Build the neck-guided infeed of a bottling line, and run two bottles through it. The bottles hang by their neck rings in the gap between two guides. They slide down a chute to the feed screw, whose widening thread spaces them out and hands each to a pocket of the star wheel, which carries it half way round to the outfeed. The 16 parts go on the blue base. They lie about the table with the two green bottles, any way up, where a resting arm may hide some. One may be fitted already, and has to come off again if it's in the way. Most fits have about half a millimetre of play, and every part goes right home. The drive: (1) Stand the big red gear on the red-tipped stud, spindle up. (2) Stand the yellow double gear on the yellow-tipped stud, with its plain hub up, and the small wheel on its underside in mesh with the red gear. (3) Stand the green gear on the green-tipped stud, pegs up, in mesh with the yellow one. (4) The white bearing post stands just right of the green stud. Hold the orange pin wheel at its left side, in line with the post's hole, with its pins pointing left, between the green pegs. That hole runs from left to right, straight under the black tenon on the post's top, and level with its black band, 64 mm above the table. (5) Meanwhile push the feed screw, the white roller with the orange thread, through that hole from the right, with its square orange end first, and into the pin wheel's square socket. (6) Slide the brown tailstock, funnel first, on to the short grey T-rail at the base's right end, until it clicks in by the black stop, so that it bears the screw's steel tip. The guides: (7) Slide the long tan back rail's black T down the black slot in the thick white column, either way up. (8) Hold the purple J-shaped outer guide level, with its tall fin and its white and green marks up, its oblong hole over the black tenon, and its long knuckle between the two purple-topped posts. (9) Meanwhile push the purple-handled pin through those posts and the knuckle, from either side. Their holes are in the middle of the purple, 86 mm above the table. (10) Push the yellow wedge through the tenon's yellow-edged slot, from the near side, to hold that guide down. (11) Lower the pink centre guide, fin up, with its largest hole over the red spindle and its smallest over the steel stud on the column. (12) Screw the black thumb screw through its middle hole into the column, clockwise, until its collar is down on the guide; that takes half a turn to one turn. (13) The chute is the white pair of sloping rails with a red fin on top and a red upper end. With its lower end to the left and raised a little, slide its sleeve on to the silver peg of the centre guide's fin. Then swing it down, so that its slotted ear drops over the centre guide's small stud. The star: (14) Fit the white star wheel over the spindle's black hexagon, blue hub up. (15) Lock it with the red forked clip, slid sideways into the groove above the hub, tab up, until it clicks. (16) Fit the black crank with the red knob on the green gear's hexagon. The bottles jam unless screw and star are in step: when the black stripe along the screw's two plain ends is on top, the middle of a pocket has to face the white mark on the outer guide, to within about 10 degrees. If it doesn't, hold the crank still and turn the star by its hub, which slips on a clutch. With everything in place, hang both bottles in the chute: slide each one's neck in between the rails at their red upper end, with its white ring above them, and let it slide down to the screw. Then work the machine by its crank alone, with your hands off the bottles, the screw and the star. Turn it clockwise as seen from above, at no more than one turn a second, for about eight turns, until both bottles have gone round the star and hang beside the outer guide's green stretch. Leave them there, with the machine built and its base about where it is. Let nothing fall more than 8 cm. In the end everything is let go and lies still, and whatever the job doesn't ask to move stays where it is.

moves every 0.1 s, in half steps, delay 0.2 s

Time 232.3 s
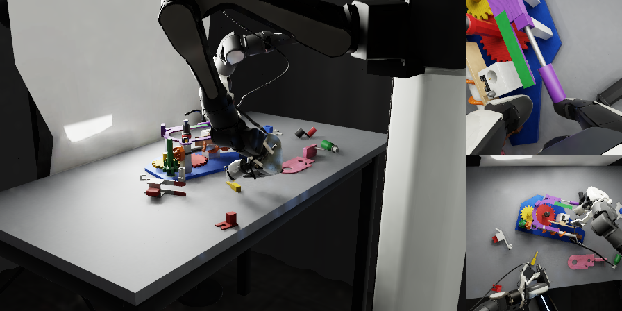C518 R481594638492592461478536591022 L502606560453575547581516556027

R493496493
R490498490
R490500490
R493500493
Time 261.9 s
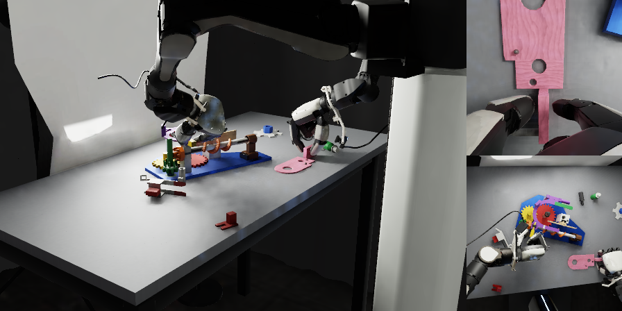C518 R550610625489599487423500564010 L471591580467582547585504552017

R502502497500500500494
R501502498500500500494
hold
hold
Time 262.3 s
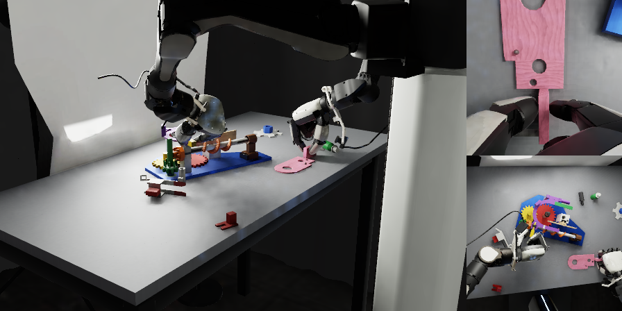C518 R550610625489599487423500564010 L471591580467582547585504552017

hold
hold
R500478497 L506480492
R500454497 L513460485
R488426504502506504495 L514446480504492498500
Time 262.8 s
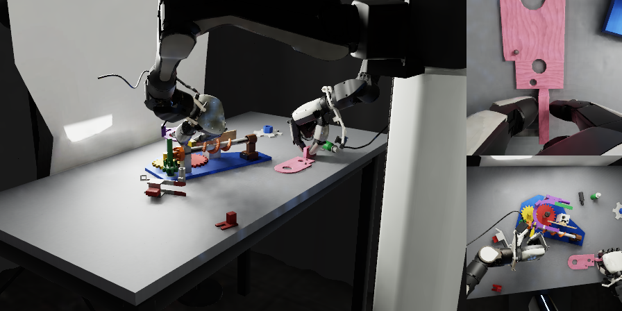C518 R551610625489599487423500564010 L472591580467582546585505552017

R472404515508510513495 L513444478506482495500
R448418517507512517495 L508458481505474493505
R434438514504512518495 L503470485503474495505
R422452506501512520495 L499476487502474494505
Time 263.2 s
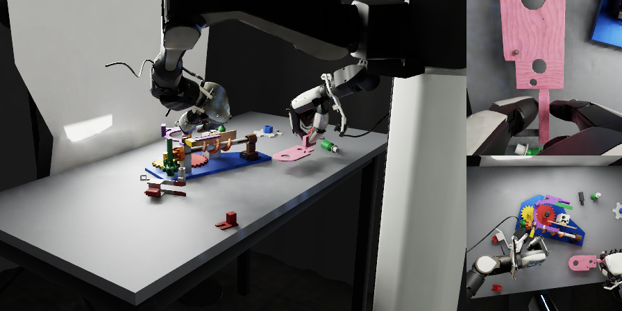C518 R548600624488599489425498566010 L474582577466583545581502558017

R444470500500508514495 L501484491502482494500
R443472497499506512495 L494488491501482496506
R435468498497508510495 L490490490499478494505
R420458499498510513495 L486490488499474494505
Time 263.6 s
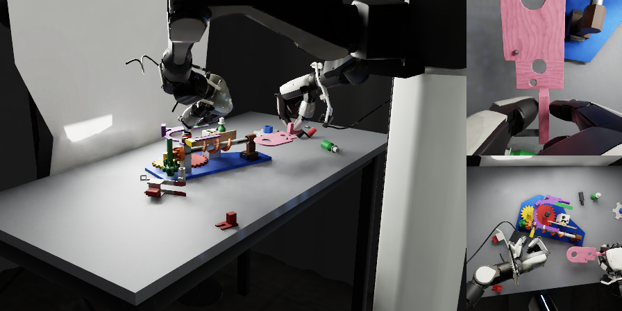C518 R538592625480598492430491571010 L474578574463584540570498571019

R441468497497506510495 L490492493500482497505
R439468493496504509495 L491494491499482494506
R433468497497506505495 L489492492499478494505
R421458498497506508495 L487492491497474493505
